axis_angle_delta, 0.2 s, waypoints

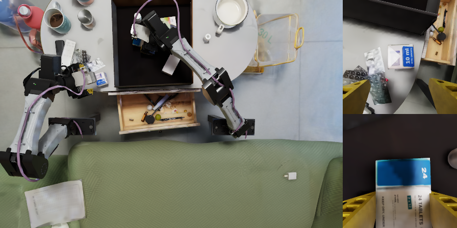R 392 45 31, 11 47 -87, 97 -24 -1, 62. L 208 282 105, 14 -47 -87, -95 -30 1, 77. Camera 151 2 1101, -8 -7 -99, 1 -100 7

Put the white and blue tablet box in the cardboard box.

right position: 0.0 -0.1 0.2; rotation: -0.47 -0.65 -0.59 0.7; gripper: 8.2
left position: 0.3 -0.6 -0.9; rotation: 0.20 -0.76 0.62 0.2; gripper: 8.2
